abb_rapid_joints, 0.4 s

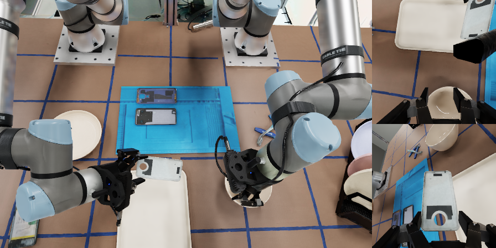R joints 90 -48 70 -81 -53 -81, 623 -84 113, -42 62 -66, 78 -13 -62, 69. L joints -91 -121 -80 -66 76 82, 700 169 160, 5 -24 -97, -99 -12 -3, 48. Camera 853 -12 814, -48 7 -88, 4 100 7
T_ROB_R: MoveAbsJ [89.7,-47.6,70.1,-80.6,-52.5,-81.0], vmax, fine, tool0;
T_ROB_R: g_MoveTo 68.9;
T_ROB_L: MoveAbsJ [-90.6,-120.7,-79.9,-65.7,75.5,82.0], vmax, fine, tool0;
T_ROB_L: g_MoveTo 48.1;

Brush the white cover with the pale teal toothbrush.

T_ROB_R: MoveAbsJ [91.7,-47.6,70.1,-31.8,-56.0,-59.5], vmax, fine, tool0;
T_ROB_R: g_MoveTo 28.5;
T_ROB_L: MoveAbsJ [-76.0,-101.8,-111.4,-51.5,66.7,82.9], vmax, fine, tool0;
T_ROB_L: g_MoveTo 33.4;
